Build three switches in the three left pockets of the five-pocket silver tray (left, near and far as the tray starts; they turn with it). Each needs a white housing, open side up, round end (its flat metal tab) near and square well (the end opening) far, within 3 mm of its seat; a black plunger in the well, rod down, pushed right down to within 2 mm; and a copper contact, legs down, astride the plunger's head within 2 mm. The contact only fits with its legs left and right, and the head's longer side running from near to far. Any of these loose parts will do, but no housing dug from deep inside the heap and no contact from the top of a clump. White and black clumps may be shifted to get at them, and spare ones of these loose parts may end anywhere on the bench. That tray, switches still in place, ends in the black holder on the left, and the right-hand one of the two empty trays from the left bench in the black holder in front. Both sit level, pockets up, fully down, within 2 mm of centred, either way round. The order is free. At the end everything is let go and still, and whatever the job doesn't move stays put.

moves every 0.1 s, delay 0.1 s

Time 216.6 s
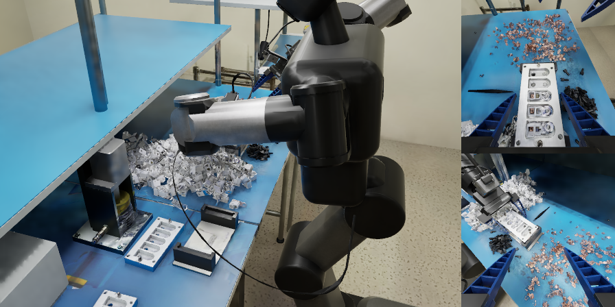C532 R528654593427565477470500595101e623568578 L505676562526567570594500465095e484605451

L501501500500500500460
L501501500499500500460
L500501500499500500460
L500501500500500500460
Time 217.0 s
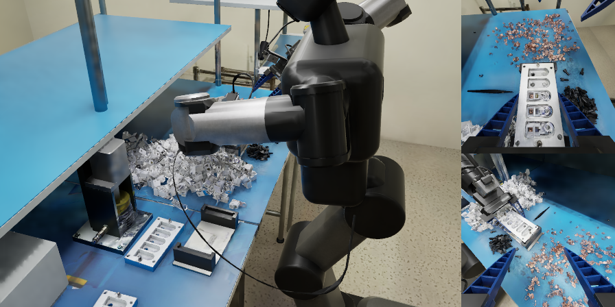C532 R528654593427565477470500595101e623568578 L505676562526567570594500465080e484605452

L501501500500500500460
hold
hold
hold
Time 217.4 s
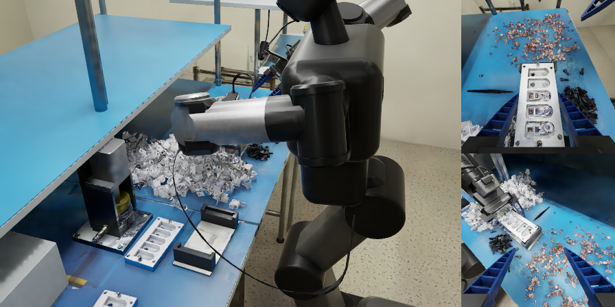C532 R528654593427565477470500595101e623568578 L505676562526567570594500465080e484605452

hold
L501500501
L501500502
L501498503
L502496503
L502494502
L501491502
L501489503
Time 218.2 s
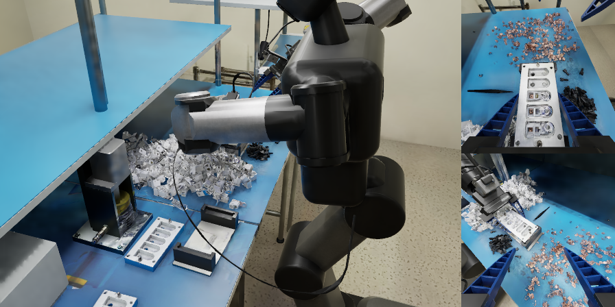C532 R528654593427565477470500595101e623568578 L505676562526568569594500465080e484604452

L501488503
L501483503
L500480503
L501475504
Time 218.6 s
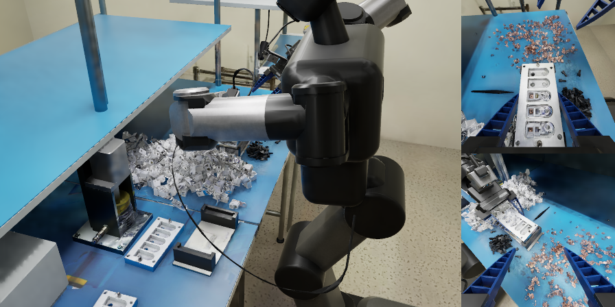C532 R528654593427565477470500595101e623568578 L505672561526568569594500465080e483601452

L501473503
L501472503
L500474503
L501481503
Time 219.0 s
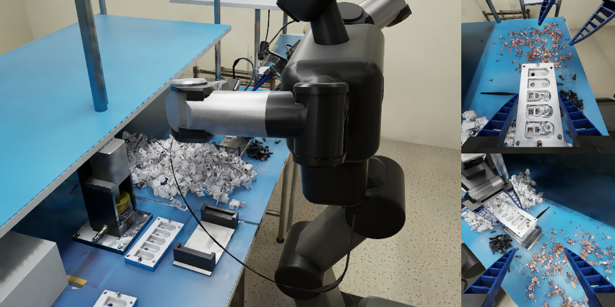C532 R528654593427565477470500595101e623568578 L505663562526568569594500465080e482596451

L501486503
L501491502
L501493503
L501495502
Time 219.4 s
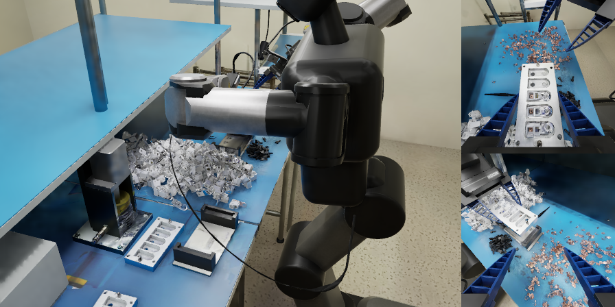C532 R528654593427565477470500595101e623568578 L505660562526568569594500465080e481594451

L501496502
L501496503
L501496503
L501496502
L501496502
L501496502
L501496503
L501496503
L501496502
L501496502
L501496502
L501496503
L501496503
L500496502
L500496502
L500496502
L501497502
L501497502
L501498502
L501498502
L500498502
L500498501
L501498501
L501498501
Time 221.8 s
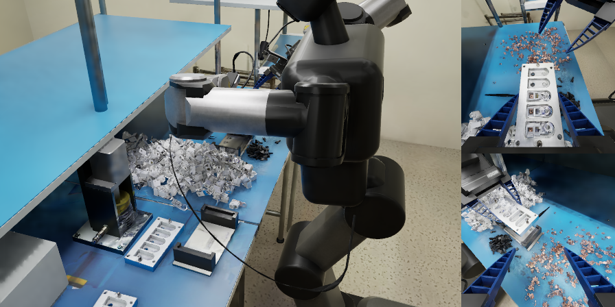C532 R528654593427565477470500595101e623568578 L505659562526567569594500465080e481594450

L500498501
L500498501
L499496496501501500490
L498494490501503500490
L496492481500505499490
L494490475500506499490
L491486466501507499490
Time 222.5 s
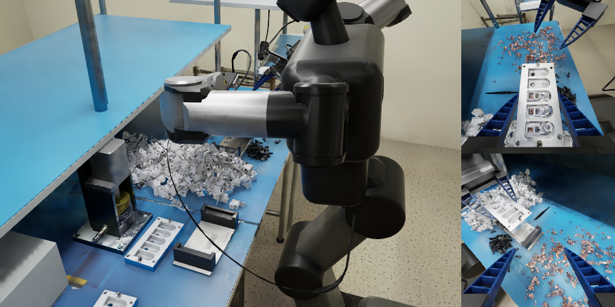C532 R528654593427565477470500595101e623568578 L504656555531567567591500458080e479594442

L491484458501509499490
L490485455500508499490
L491486456500508499490
L491489455500508499490
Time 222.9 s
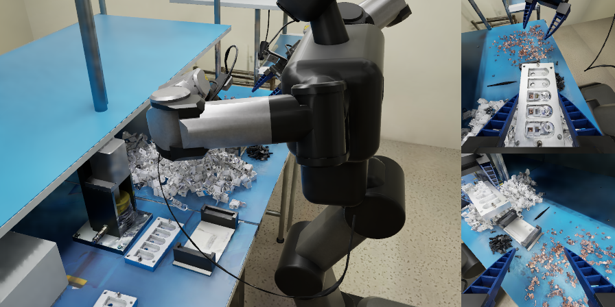C532 R528654593427565477470500595101e623568578 L500651538539567563585500448080e476594429

L490491454500507499490
L491493453500506499490
L492495454501506499490
L493497453501505499490
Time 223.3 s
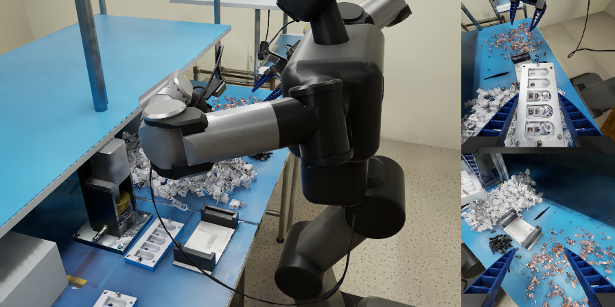C532 R528654593427565477470500595101e623568578 L497648519546567559579500438080e476594414

L492498453500503499490
L493499452
L494500452500501500490
L495502452
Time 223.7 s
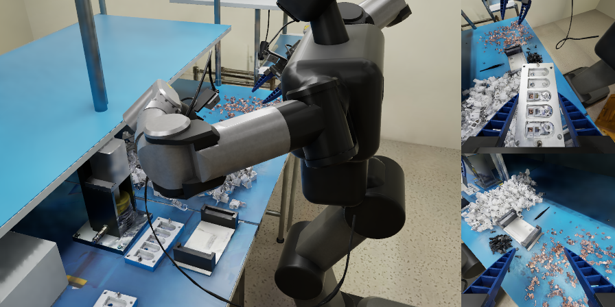C532 R528654593427565477470500595101e623568578 L493647499548567557576501435080e480592398

L495503453500499499490
L496506452499496499490
L496507452499495499490
L497509452500494499490
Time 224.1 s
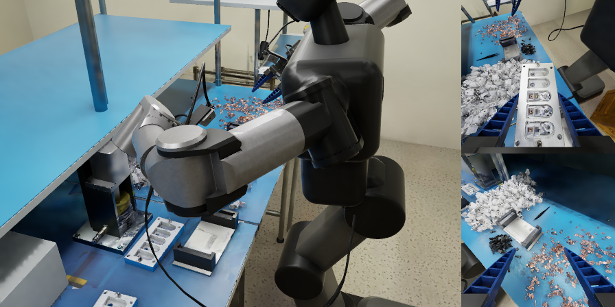C532 R528654593427565477470500595101e623568578 L491649479547567558577501436080e489589382

L498511452500492499490
L499513453499490498490
L500513454499489497490
L501513458500488496490
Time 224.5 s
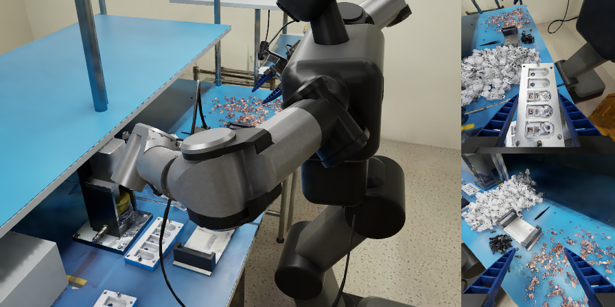C532 R528654593427565477470500595101e623568578 L489653460540567563584501446080e500582369

L502512462500487495490
L503510470499488494490
L503509476499490494490
L503515488500494497490
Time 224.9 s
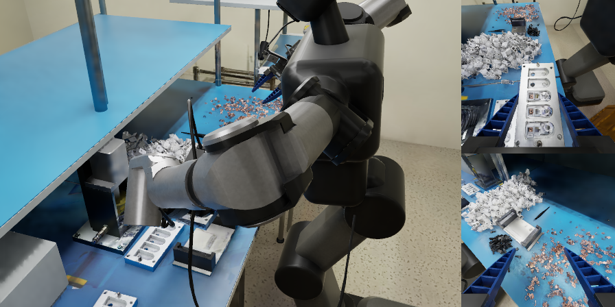C532 R528654593427565477470500595101e623568578 L489657446532565569592496461080e509576364

L502522495
L504522500
L503520500
L503517500
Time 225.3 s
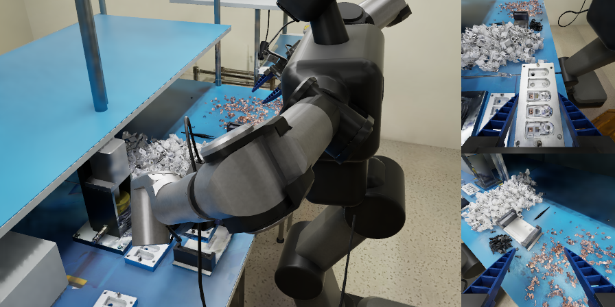C532 R528654593427565477470500595101e623568578 L489665444530565570593495464080e509579364

L502515500
L503511500
L503508500
L503505499
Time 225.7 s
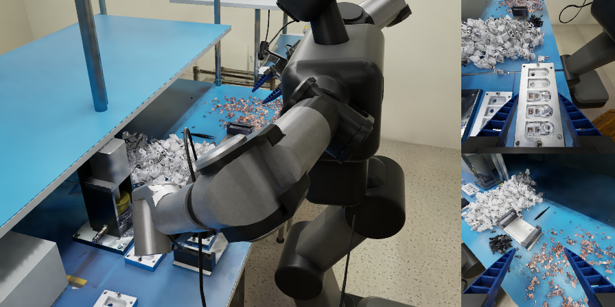C532 R528654593427565477470500595101e623568578 L489670444530564570593495464080e508582364

L502503499
L502502500
L503501500
L503501500
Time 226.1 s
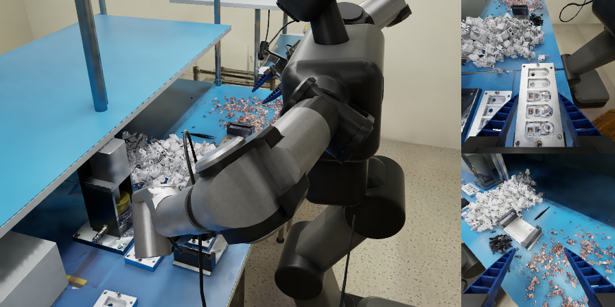C532 R528654593427565477470500595101e623568578 L489671444530564570593495464080e507583364

L503500500
L503500500
L503500500
L503500500
L503500500
L502500500
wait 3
L501503500
L501505500
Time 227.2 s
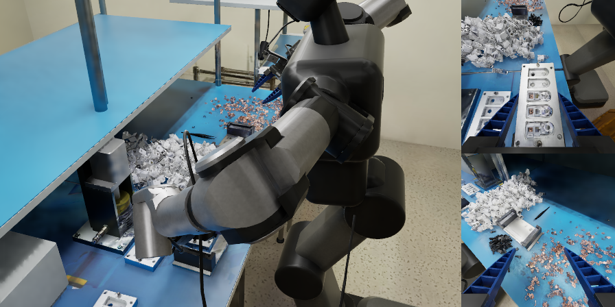C532 R528654593427565477470500595101e623568578 L489672444531564570593495464080e507584364

L501505499
L500505499
L499503499
L499502498
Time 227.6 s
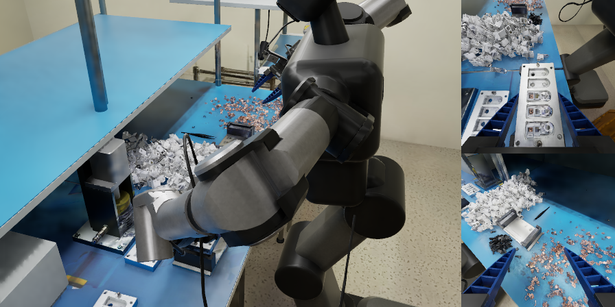C532 R528654593427565477470500595101e623568578 L490673443531564570593494464080e507585364

L499501498
L498502498499501500490
L498503498497501501490
L498503499497500502490
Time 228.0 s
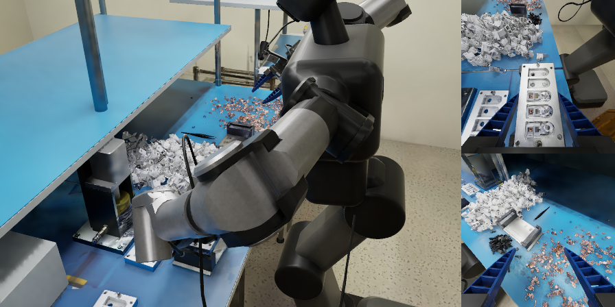C532 R528654593427565477470500595101e623568578 L490673443532564570593493464080e507585364

L498502499497500502490
L498502499
L498501500
L497501501
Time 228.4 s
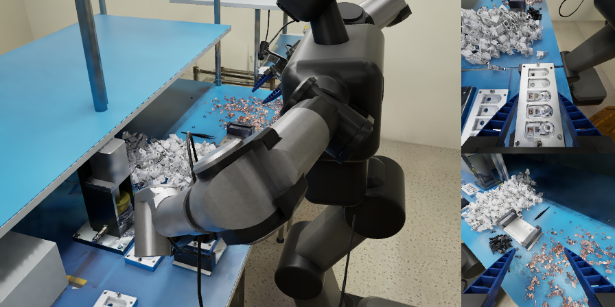C532 R528654593427565477470500595101e623568578 L489674443531567568593493464080e507584365

L496500501
L496500502
L497501501501500503490
L498502501502500504490
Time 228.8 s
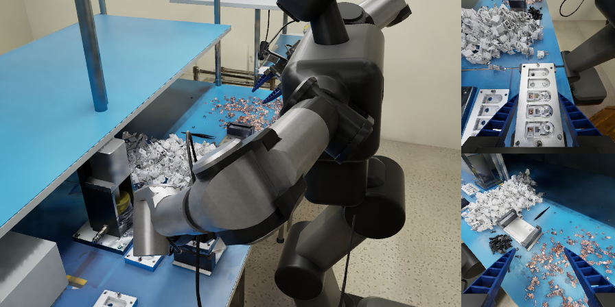C532 R528654593427565477470500595101e623568578 L489674443531567568593494464080e507584365

L499502500502499504490
L500502500502499504490
L500503500
L500503500
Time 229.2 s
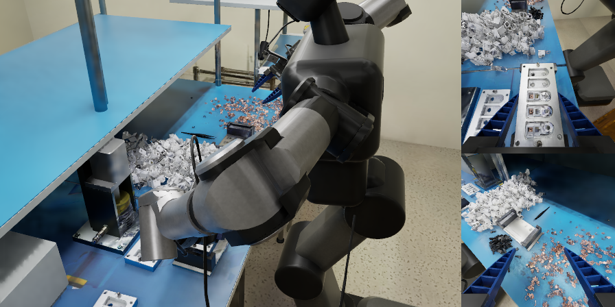C532 R528654593427565477470500595101e623568578 L489675443527567569593500464080e508584364

L500503500
L500503500
L500502500
hold
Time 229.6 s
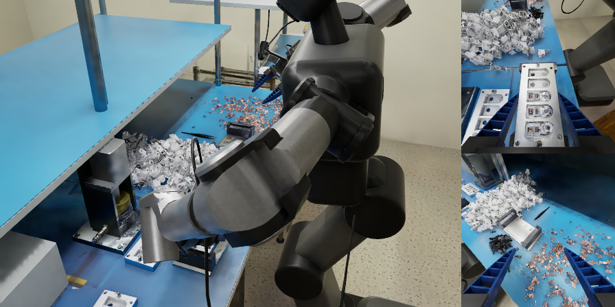C532 R528654593427565477470500595101e623568578 L489676443526567570593500464080e508584364

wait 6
L500502500500501500518
L500502500500501500518
L500501500499500500515
hold
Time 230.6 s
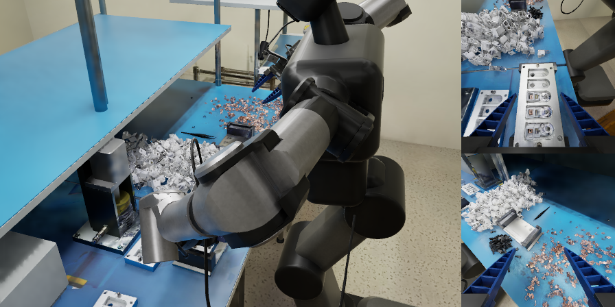C532 R528654593427565477470500595101e623568578 L489676444527566570593500464095e508585364

hold
hold
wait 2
L499499500
L499498500
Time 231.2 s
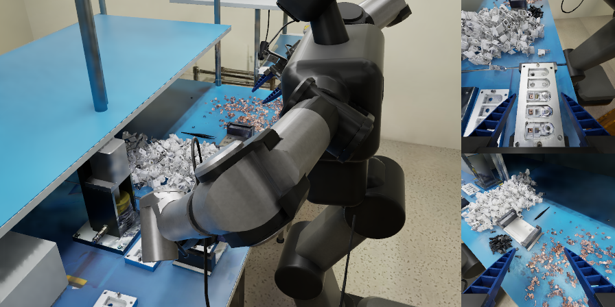C532 R528654593427565477470500595101e623568578 L489676443527567569593500464096e508585364

L500496500
L500493500
L500491500
L500489500
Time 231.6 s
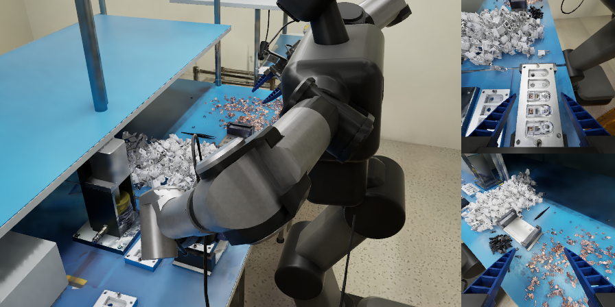C532 R528654593427565477470500595101e623568578 L489674443527567569593500464096e508582364

L500487501
L499482501
L499477501
L485484500500499499490
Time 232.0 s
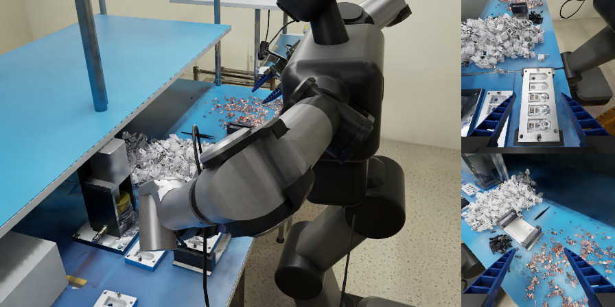C532 R528654593427565477470500595101e623568578 L489669443527567569593499464096e509580364

L471493500499497498490
L455499500497496498495
L447500499497496498500
L446508499496498503500
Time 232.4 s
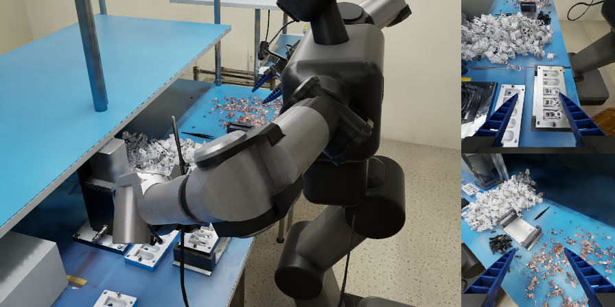C532 R528654593427565477470500595101e623568578 L476666442527568568595494469087e505583366

L450517497494500506500
L464522495494503505500
L475523494494505505500
L486519494495505504500
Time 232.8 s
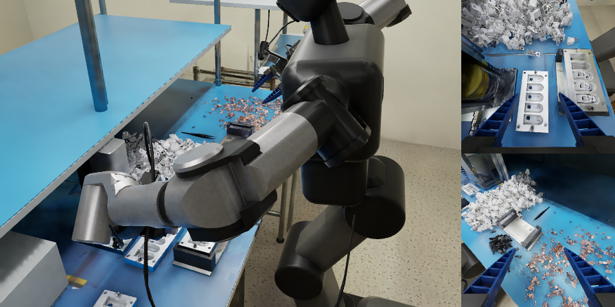C532 R528654593427565477470500595101e623568578 L458674440523576561595498468087e496591373

L492514495497505503500
L497508497499503501500
L499502500
hold
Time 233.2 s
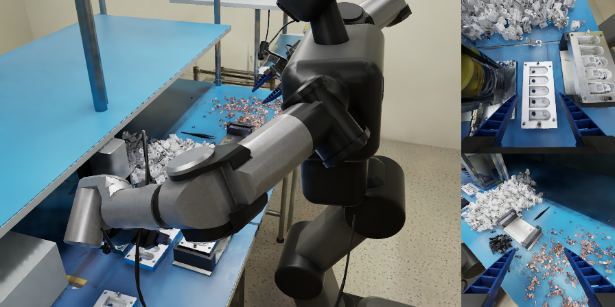C532 R528654593427565477470500595101e623568578 L455679438523579557593500463087e494595376

hold
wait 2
L501502500
L501504500
L501505499
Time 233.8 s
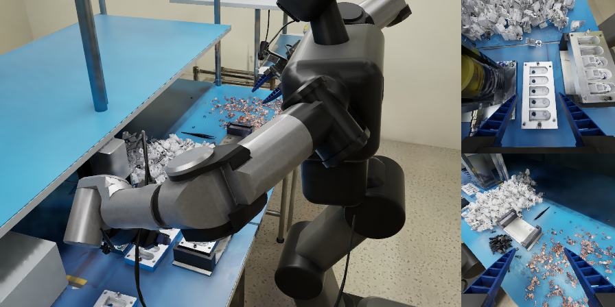C532 R528654593427565477470500595101e623568578 L455679439523579557593500462087e493595376

L501504499
L500504499
L500505499
L501506499
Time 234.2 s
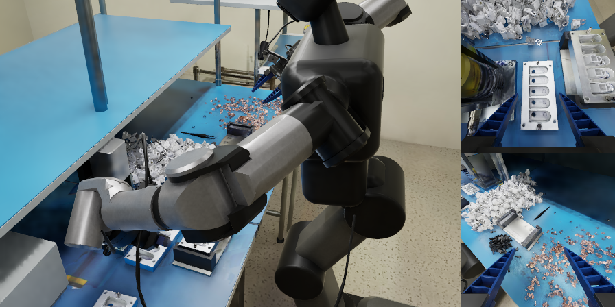C532 R528654593427565477470500595101e623568578 L455680438523578557593500462087e493596377

L501506499
L501506499
L500507499
L500507499
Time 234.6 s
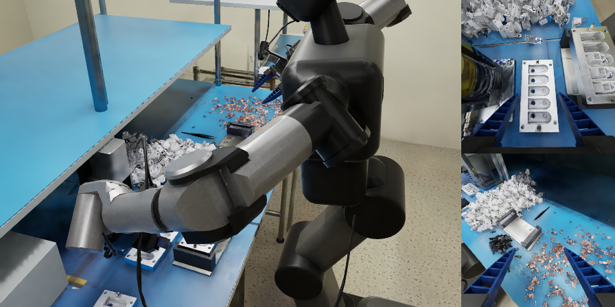C532 R528654593427565477470500595101e623568578 L455682439523578558593500462087e493597377

L500505499
L501505499
L501506499
L501506499
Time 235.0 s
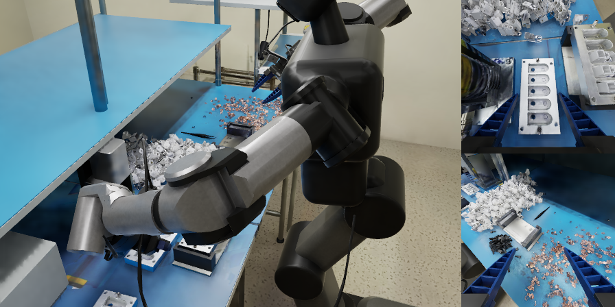C532 R528654593427565477470500595101e623568578 L455683439523578558593500463087e493598378

L500505499
L500505499
L501504499
L501504499
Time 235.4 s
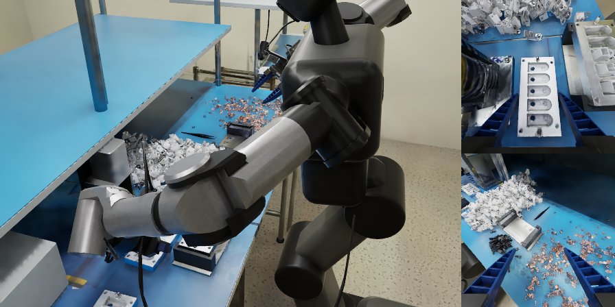C532 R528654593427565477470500595101e623568578 L455685439523578558593500463087e493599378

L500503499499500500460
L500502499499500500460
L501501499500500500460
L501501499500500500460
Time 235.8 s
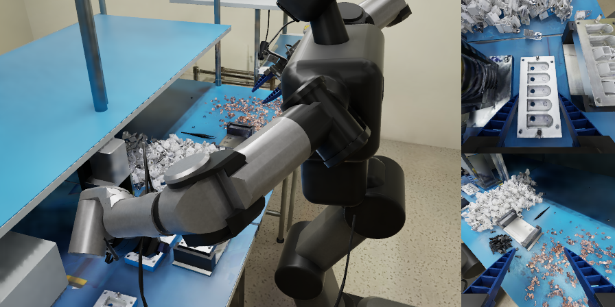C532 R528654593427565477470500595101e623568578 L455685439523579557593500462080e493599378

L500501499500500500460
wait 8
L501500500
L502500501
L503498501
L503497502
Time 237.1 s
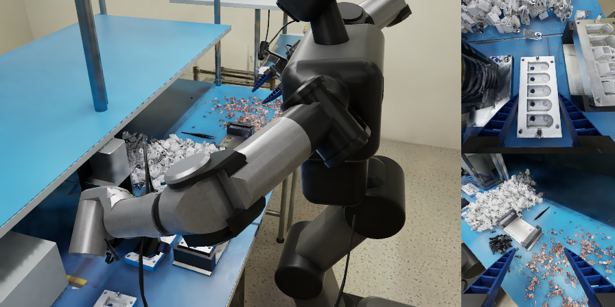C532 R528654593427565477470500595101e623568578 L455685438523579557593500463080e493599378

L502494502
L500492502
L499489502
L499487503
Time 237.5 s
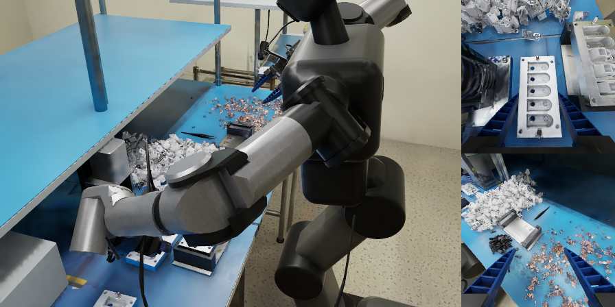C532 R528654593427565477470500595101e623568578 L456684438523579557593499462080e493598377

L498483503
L498480504
L498476504
L498473504
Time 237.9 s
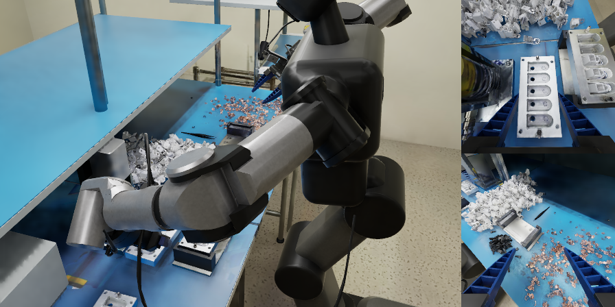C532 R528654593427565477470500595101e623568578 L456679438524579556593499463080e494594376

L498473503
L498474503
L498481503
L498486504
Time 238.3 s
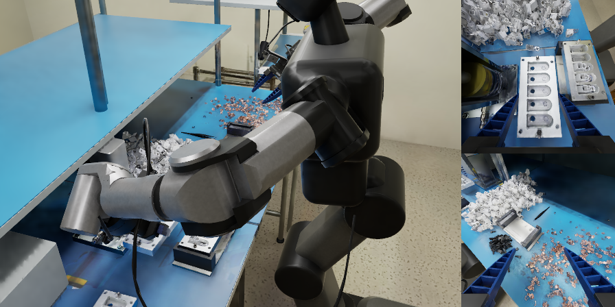C532 R528654593427565477470500595101e623568578 L456671438523579556593499463080e495590374

L500491504
L499493504
L499495503
L499495503
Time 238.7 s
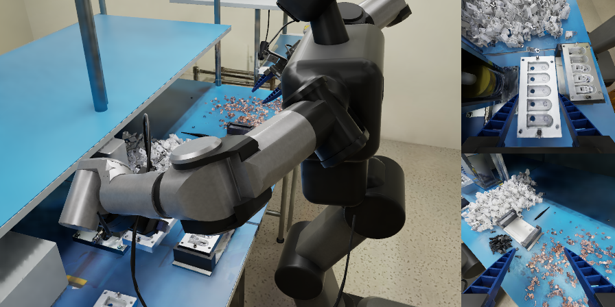C532 R528654593427565477470500595101e623568578 L456669438523579556593499462080e495589374

L499495503
L499495503
L499495503
L499495503
L499497502
L499499502
L500499501
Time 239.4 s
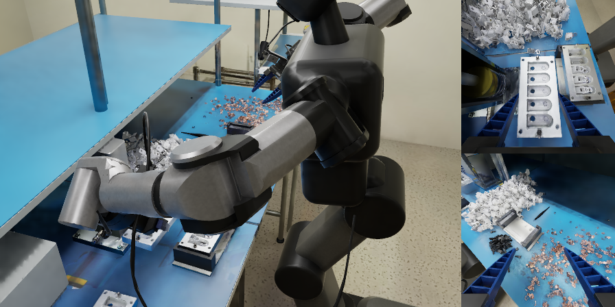C532 R528654593427565477470500595101e623568578 L456668439523579557593500462080e495588374

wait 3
L502497506500501500490
L504495511
L507490519500504500490
L510488524500506500490
L515484534501507501490
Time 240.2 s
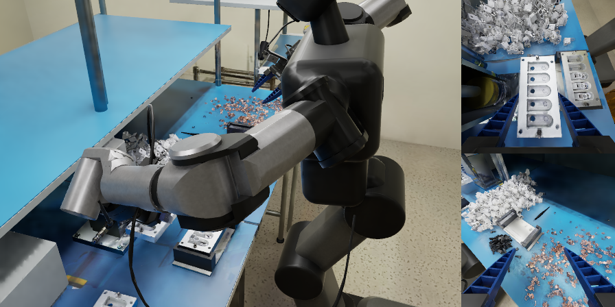C532 R528654593427565477470500595101e623568578 L458665444526579556591499459080e494588375

L518481540501507501490
L518479543501507501490
L516480543500506501490
L516481544500505501490
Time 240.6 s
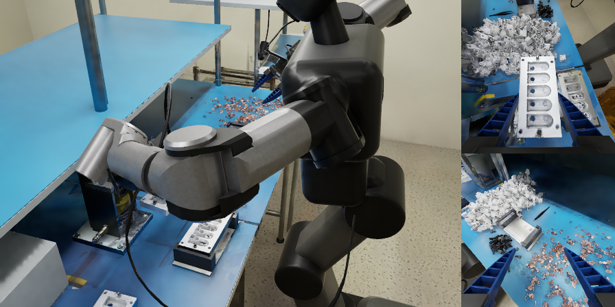C532 R528654593427565477470500595101e623568578 L465658460530579554588499452080e490587379

L516482545501505500490
L517485544501505500490
L517487544501504501490
L517490546501503501490
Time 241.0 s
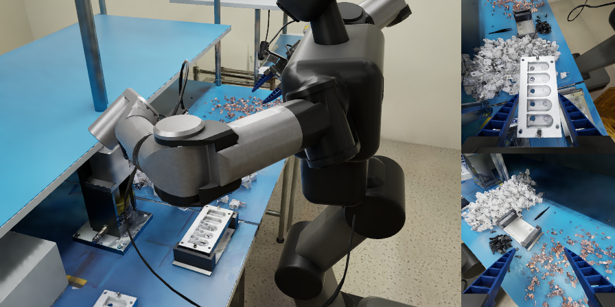C532 R528654593427565477470500595101e623568578 L472651478533578552585499447080e485587388

L517492547
L518495547500502500490
L518497547
L517499546
